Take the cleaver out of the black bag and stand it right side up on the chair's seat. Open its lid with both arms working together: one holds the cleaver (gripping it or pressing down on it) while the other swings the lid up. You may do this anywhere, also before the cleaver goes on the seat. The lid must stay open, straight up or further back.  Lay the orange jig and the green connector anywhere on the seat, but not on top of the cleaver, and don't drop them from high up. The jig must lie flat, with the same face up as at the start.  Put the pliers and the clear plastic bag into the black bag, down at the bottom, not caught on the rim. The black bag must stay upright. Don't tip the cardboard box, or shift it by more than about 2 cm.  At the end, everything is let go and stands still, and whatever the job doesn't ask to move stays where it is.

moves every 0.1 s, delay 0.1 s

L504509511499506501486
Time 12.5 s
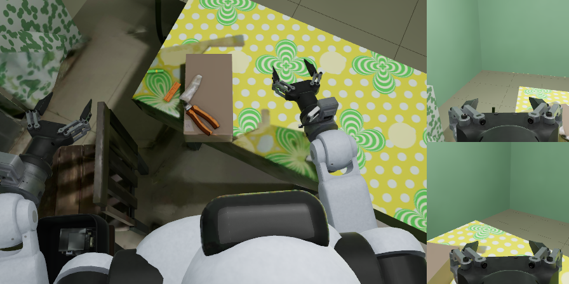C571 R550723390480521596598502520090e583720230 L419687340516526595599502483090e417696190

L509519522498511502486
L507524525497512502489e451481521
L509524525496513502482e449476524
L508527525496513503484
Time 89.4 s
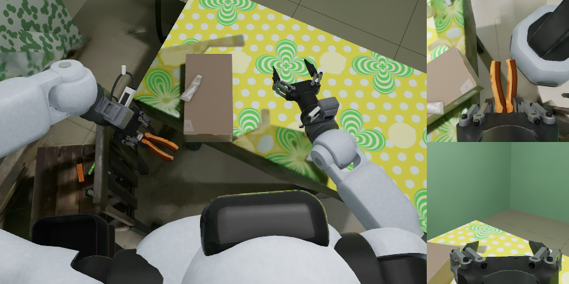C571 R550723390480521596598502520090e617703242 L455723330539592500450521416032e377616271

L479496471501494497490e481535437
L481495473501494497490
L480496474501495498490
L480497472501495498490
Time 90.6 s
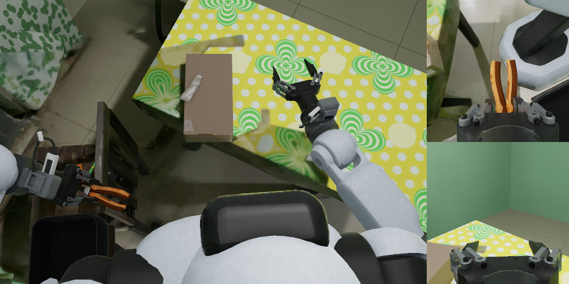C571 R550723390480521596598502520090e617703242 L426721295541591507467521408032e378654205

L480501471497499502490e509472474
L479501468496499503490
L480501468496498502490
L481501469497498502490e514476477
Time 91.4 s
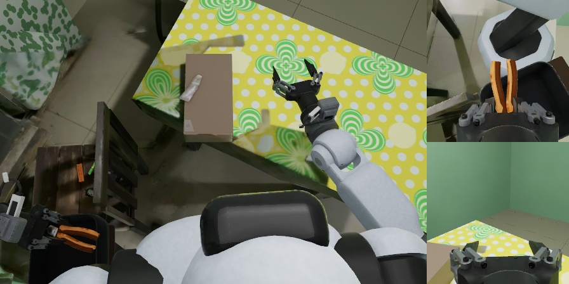C571 R550723390480521596598502520090e617703242 L410721272535594500469511405032e389640185

L483515474496499502490e504462496
L485523474495500503490
L493531481496499501490
L499535489497499500490e487483516
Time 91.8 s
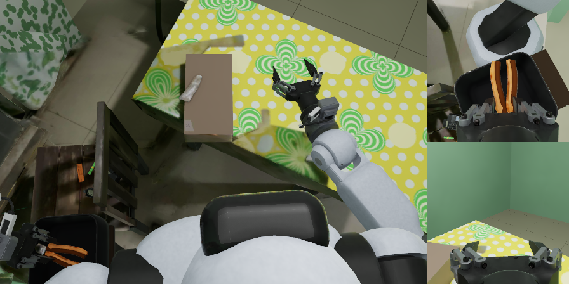C571 R550723390480521596598502520090e617703242 L403728263531595496470506405032e391631183

L501537492497500500490e482483522
L501537489496501501490
L501537491496500500490
L502533493497500500490
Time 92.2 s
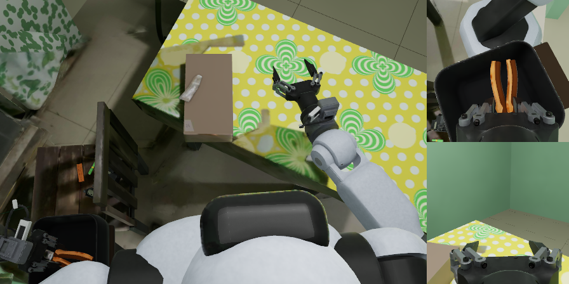C571 R550723390480521596598502520090e617703242 L402743260530595493470503405032e386628189

L501522495
L502518496e489497516
L500518498498500500490e488496519
L500517494497501500490
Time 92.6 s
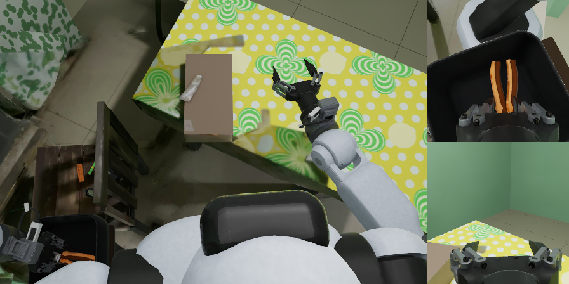C571 R550723390480521596598502520090e617703242 L403752260530595492471501404032e382629196

L500514495
L500512496
L500510497
L500509497499500501490
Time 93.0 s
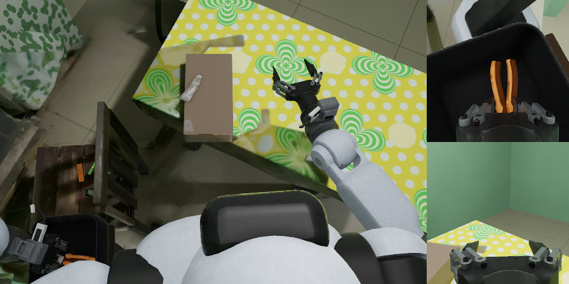C571 R550723390480521596598502520090e617703242 L403757259529595490470500405032e379629200

L500508498
L501507498
L500507498
L500504498499500500524
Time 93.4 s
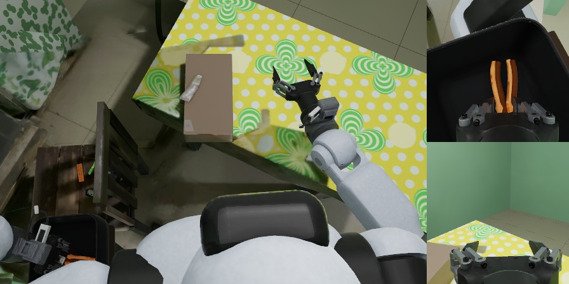C571 R550723390480521596598502520090e617703242 L403760258529595490470499405032e378629202

L500501499499500500524e498498505
L501500500500500500521
L500500499500500500506
hold
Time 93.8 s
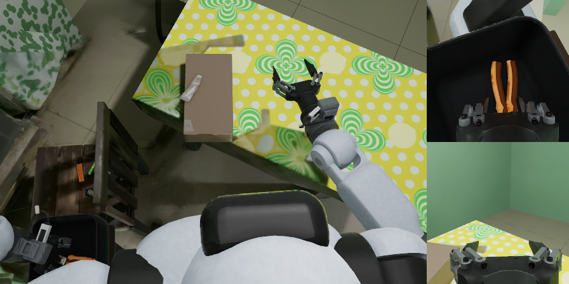C571 R550723390480521596598502520090e617703242 L403760258528595490470498405054e378629203

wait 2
L500477501500499499500
L500453504501498498500
L499442510503498498500
L499442510503498499500e521478476
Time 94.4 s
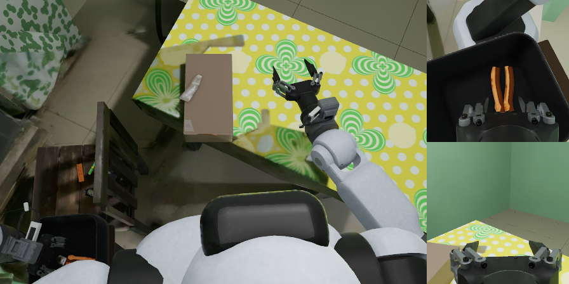C571 R550723390480521596598502520090e617703242 L403748258531595490472499404055e382626196

L500446512504496499500e518476482
L501450511504496499500
L505463517505493498500
L509474524506490497500e508491494
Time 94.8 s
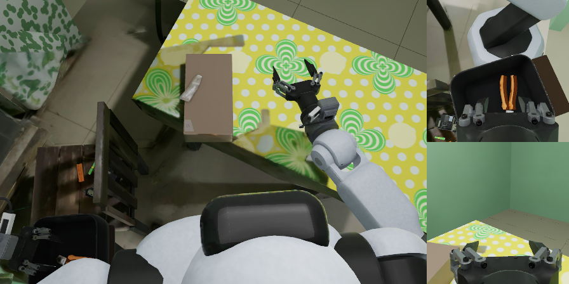C571 R550723390480521596598502520090e617703242 L404727263534594497479504402055e389620187

L512485529507488496500e504493498
L513492531508486496500
L516496531508486495500
L518499531508486495500
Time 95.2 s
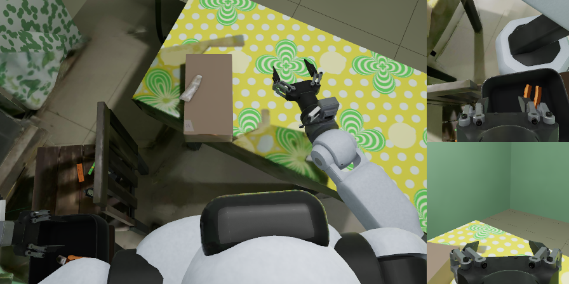C571 R550723390480521596598502520090e617703242 L409721274539591514498516401055e391618185

L518500532508485495500
L519499531508485495500e500500500
L518499531508486495500e499499501
L519500529508486495500
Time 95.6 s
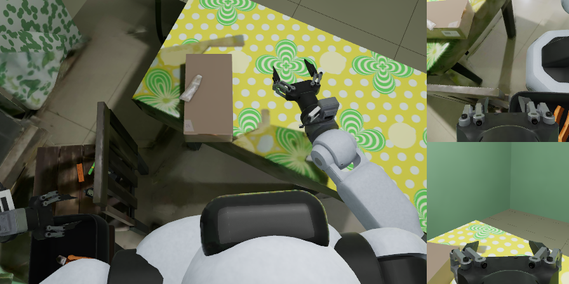C571 R550723390480521596598502520090e617703242 L415721287540585534521527406055e392620184

L519500530508486495500
L521500530508486494500
L521500531507487494500
L521501530506488495500e486505514
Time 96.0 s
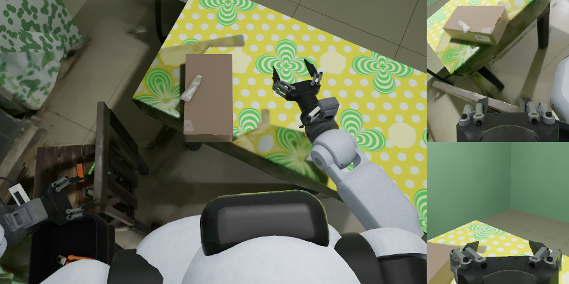C571 R550723390480521596598502520090e617703242 L422721299536577552543535417055e391623185

L521501530505488496500e482506520
L523503527503489496500
L524502529502490495500
L523502529502491496500
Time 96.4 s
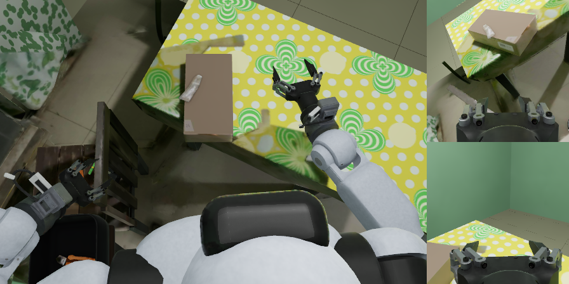C571 R550723390480521596598502520090e617703242 L430722311530572563560537429055e384627193

L522503529501492497500
L524504528500493496500
L524504529499494497500e474510557
L524505528497495498500e477508564
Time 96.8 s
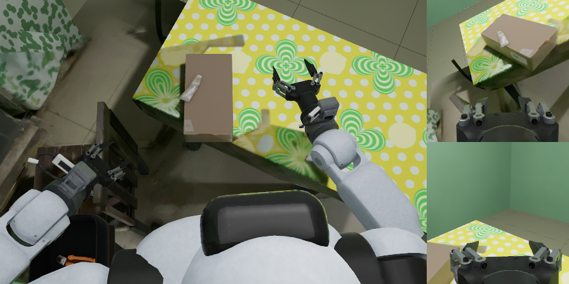C571 R550723390480521596598502520090e617703242 L439723323525570567571535438055e375634209

L522505527497496498500
L521505528496496498500
L521507528494496498500
L522505530494497499500
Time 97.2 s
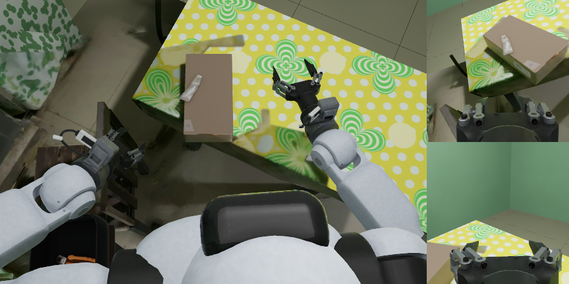C571 R550723390480521596598502520090e617703242 L448725333522573564577528442055e369636235

L520505531495497499500
L520505531495498499500
L519506531494497499500
L519505532494497498500
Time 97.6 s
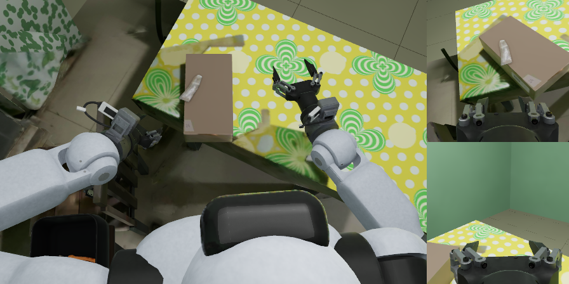C571 R550723390480521596598502520090e617703242 L458728344521579558580520443055e371638260

L520505532494497498500
L518506533494496499500
L519505531495497499500
L516505527495497499500
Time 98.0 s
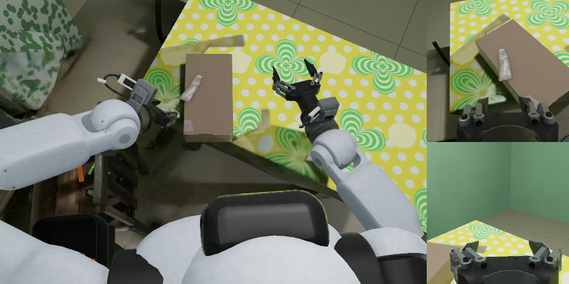C571 R550723390480521596598502520090e617703242 L467730356521584551583512446055e377638279

L512505522496497499500e517490531
L509504518497498500500e516486526
L505503514498499501500
L503502509
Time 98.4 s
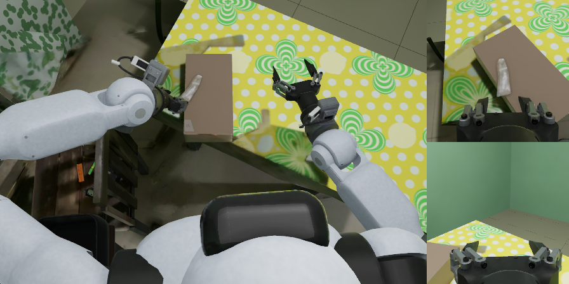C571 R550723390480521596598502520090e617703242 L473731363521586546585508448055e384635291

L503502506498499500500
L505502506e510485513
L505501508499499499500e512482515
L502502507
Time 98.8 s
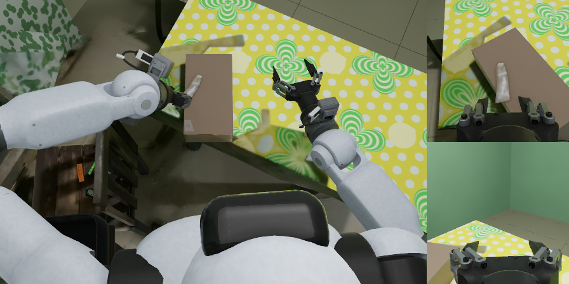C571 R550723390480521596598502520090e617703242 L475732366521587545586506449055e387633295

L501503507498499501500
L503503506
L502501506e509487509
L501500503e506488506
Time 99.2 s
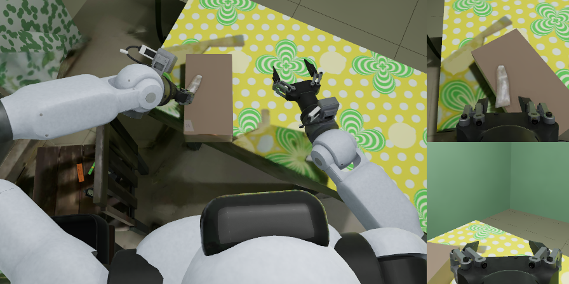C571 R550723390480521596598502520090e617703242 L476733368521588543586505449055e390630299

hold
L498501500
L498501500
hold
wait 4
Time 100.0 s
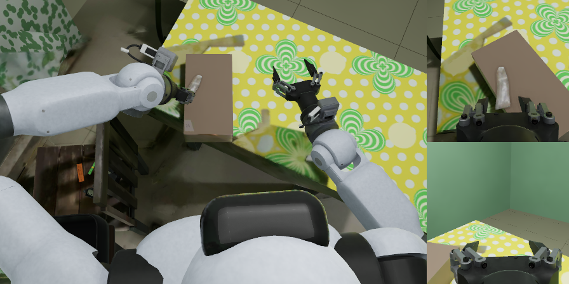C571 R550723390480521596598502520090e617703242 L476733369520588543586505449055e392628301

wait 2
L505511509498500500500
L510522518496501502500
L511524520496501502500
L507517515
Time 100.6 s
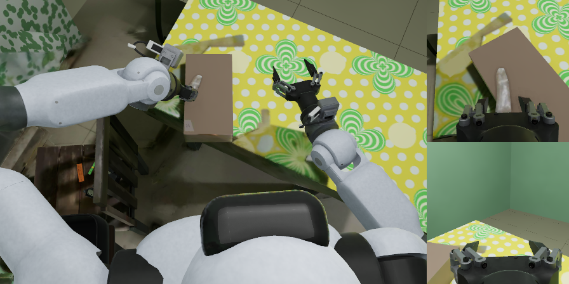C571 R550723390480521596598502520090e617703242 L479738373519590540585505448055e397629305

L502513509e515494513
L503509504e514489511
L501505503
L500503502500500501482
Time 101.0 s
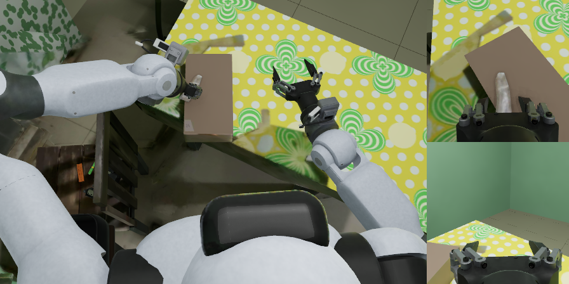C571 R550723390480521596598502520090e617703242 L481743376519590539585504448055e402628310

L501502501500500500482
L501501500500500500460
L500501499500500500460e504494503
L500501500500500500472e504494503
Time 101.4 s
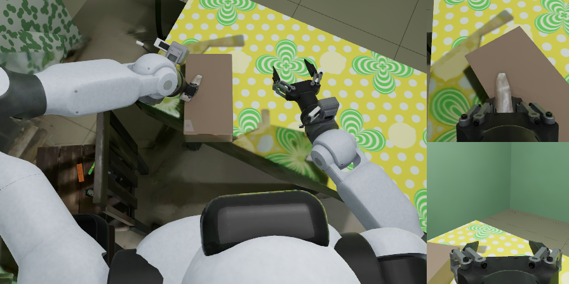C571 R550723390480521596598502520090e617703242 L481743377519590539586504448026e403628311

L500500500500500500478
L501500500500500500479
L501500500500500500479
L501489500
L501478500
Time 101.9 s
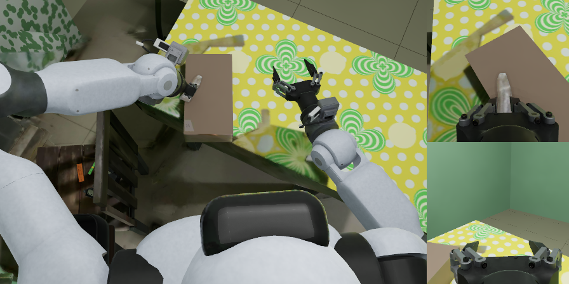C571 R550723390480521596598502520090e617703242 L480743376519590539585505448022e404626311

L501466501
L502460501
L502473501e500481495
L503490501e502490499
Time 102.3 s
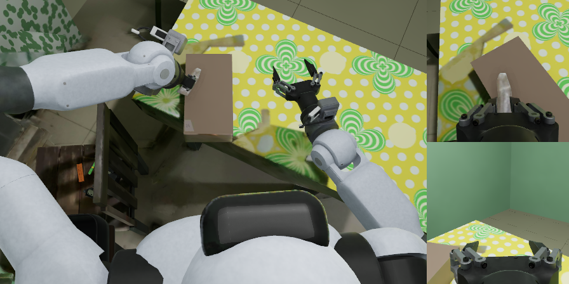C571 R550723390480521596598502520090e617703242 L480731377519590539586505449022e402620308

L501501498
L501501498
L501501499
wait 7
L492498488500504498490
L482495476501508497490
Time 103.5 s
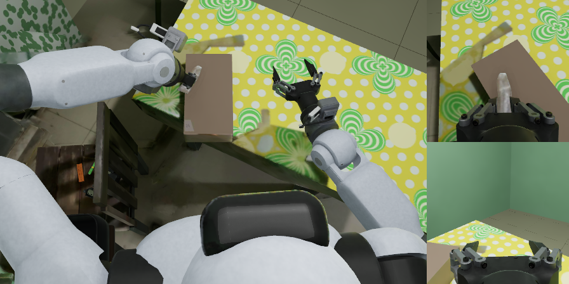C571 R550723390480521596598502520090e617703242 L480729376520590539585504447022e401617307

L474495471501508497490
L478495470500509496490e475488467
L478495470500509496490e478487466
L475494472501509497490
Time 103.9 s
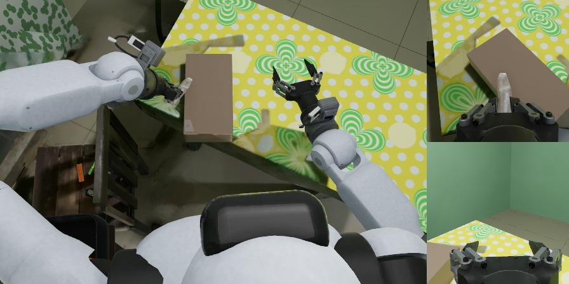C571 R550723390480521596598502520090e617703242 L471728366530588536577500436022e390616295

L476495471501509496490
L477494471501509496490
L477494472501508496490e482498461
L478494473501508496490e484499461
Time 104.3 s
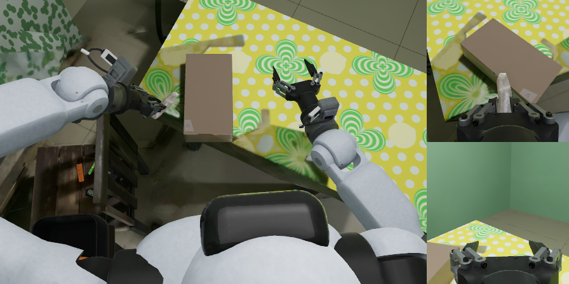C571 R550723390480521596598502520090e617703242 L461726354540586533567497426022e380615279

L477495472501509496490
L477494473501508496490
L477494473501507497490
L479494473501508497490
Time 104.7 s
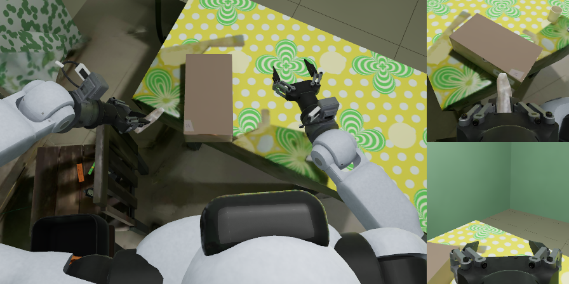C571 R550723390480521596598502520090e617703242 L450724343548583527556495417022e373617262

L480494473501508497490
L479495474502506498490
L480495474502506498490
L483495472501506498490
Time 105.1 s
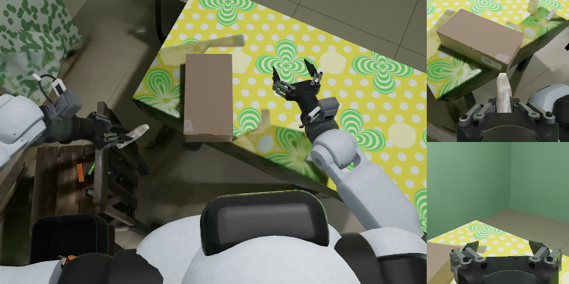C571 R550723390480521596598502520090e617703242 L441723331553582522545495411022e369629243

L483494474502505499490
L485493476503504499490
L484493476502504499490e512524466
L483496472502505501490e511509469
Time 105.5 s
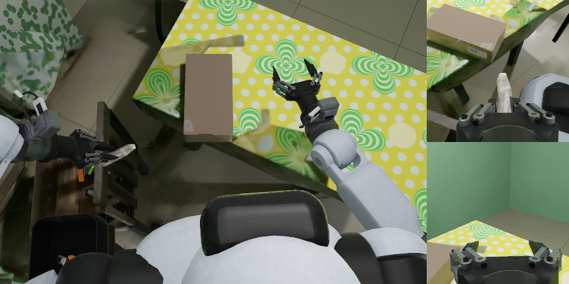C571 R550723390480521596598502520090e617703242 L433722319555581518537495407022e372654222

L482499470501504503490
L484498469501504502490
L484498470502504503490
L484499470502503504490e512490469
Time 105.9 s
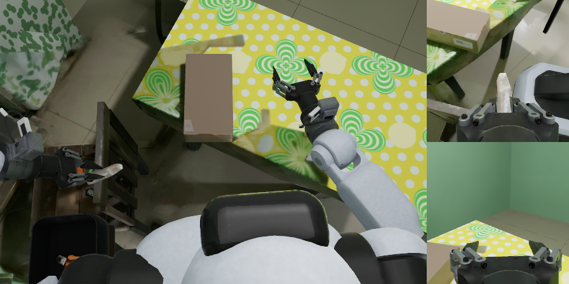C571 R550723390480521596598502520090e617703242 L425721307554583515530498405022e377657209

L486499470501503503490e511481470
L484500467501503504490
L483501467501503504490
L484500469501503504490e514478472
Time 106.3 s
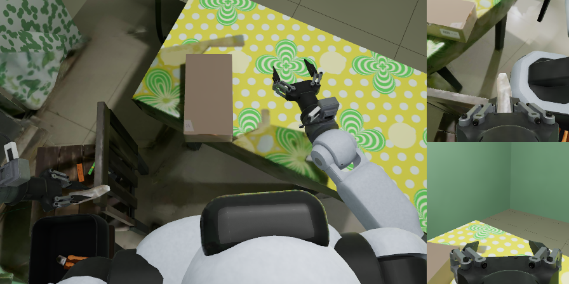C571 R550723390480521596598502520090e617703242 L419722294550585514525501403022e383654197

L484499469501503504490e512468474
L483500466500503504490
L483500467501503504490
L484503469501503505490e517471477
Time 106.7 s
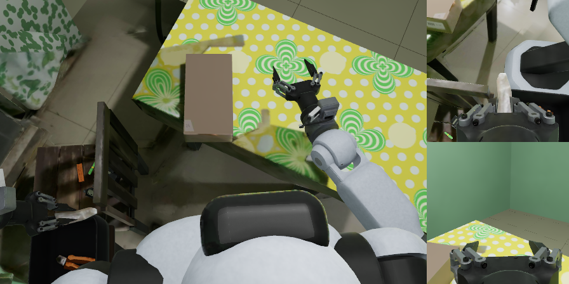C571 R550723390480521596598502520090e617703242 L412722281546588512520504402022e389646186

L485506469501503505490e515461481
L487517471500503504490
L488525478501502504490
L494532488501501503490e497481503
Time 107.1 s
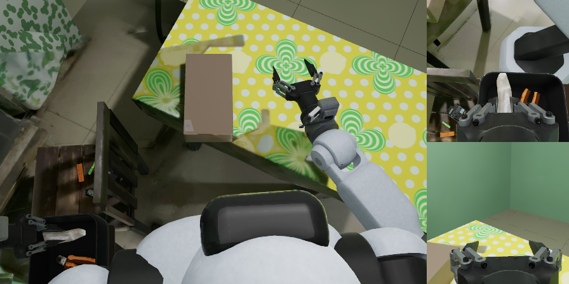C571 R550723390480521596598502520090e617703242 L405726270541591512514507401022e394637179

L499535496501501502490e488481512
L501537496
L501537498500500501490
L500535500500500502490
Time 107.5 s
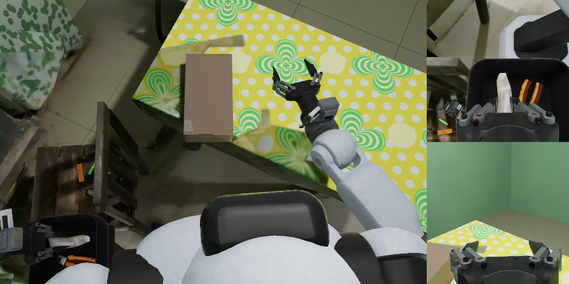C571 R550723390480521596598502520090e617703242 L404740269538592514512510401022e391633183

L501530501e485498516
L500522501500500501490e487497515
L499518498
L500516499500500501490
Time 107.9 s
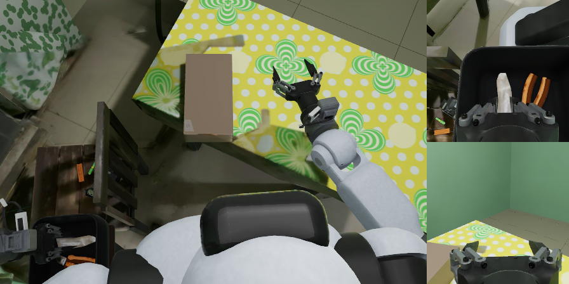C571 R550723390480521596598502520090e617703242 L405751269536592514512510401022e386633188

L499514501
L499511501
L499509501
L499508501
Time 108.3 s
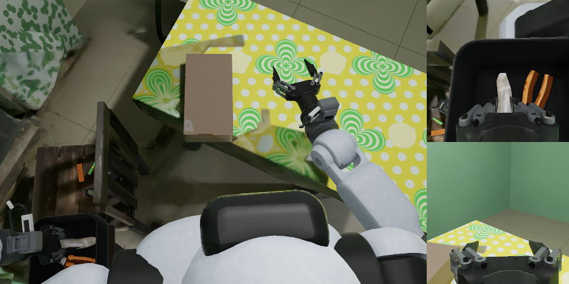C571 R550723390480521596598502520090e617703242 L405756269536592514511510401022e384634191

L499507502501500501490
L499507502
L500507501e495497507
L499505501e495497507
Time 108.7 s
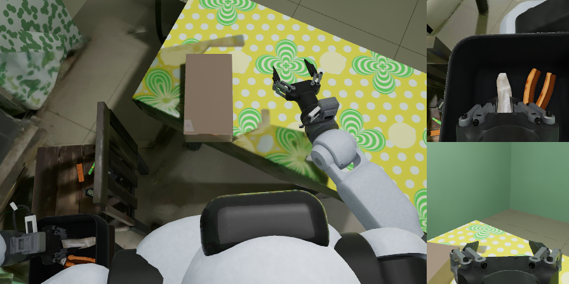C571 R550723390480521596598502520090e617703242 L405759270535593514511511401022e383635192

L499501499500500500518
L499499500500500500518
L499499501500500500515
L499500502500499500505
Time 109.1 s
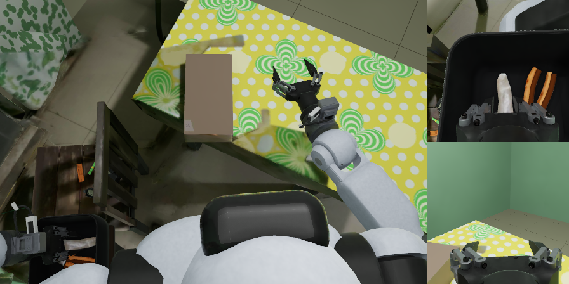C571 R550723390480521596598502520090e617703242 L405760269535593514511511401036e382634194

L499500501
L499500501
hold
L500476501
L500452501
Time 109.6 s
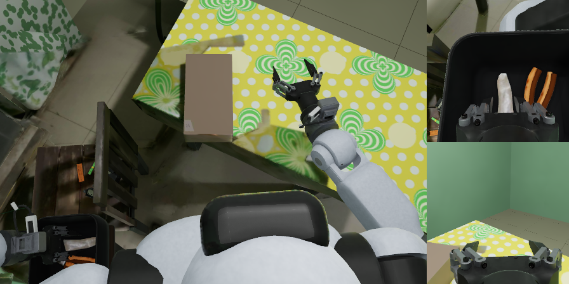C571 R550723390480521596598502520090e617703242 L404759269535593513511510401039e383633193

L499440505
L499439505e520475480
L494442505501501503500e516473486
L489447503500502505500
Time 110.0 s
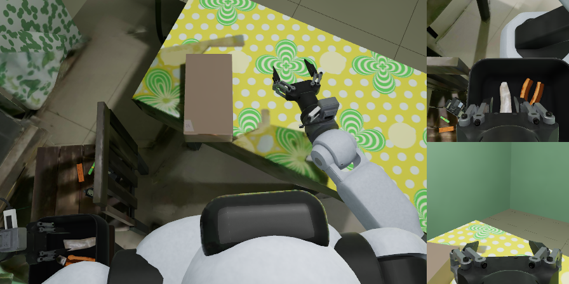C571 R550723390480521596598502520090e617703242 L404736269535593514512510401039e391627184

L474456506498501511525
L460464507496501515525
L464474507497502513539e495481510
L473484506498501510526e495478511
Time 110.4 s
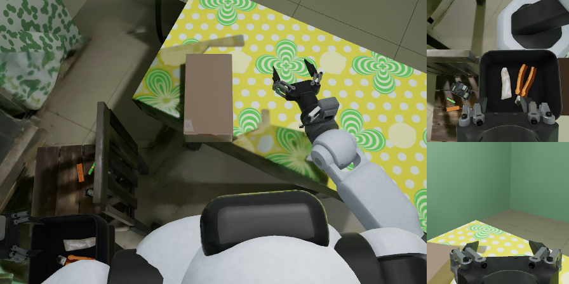C571 R550723390480521596598502520090e617703242 L394719271521597509508507401064e393622182

L481490502498501507516
L485491502499501506500
L487493503499500505500
L490494503499500504500e498485508
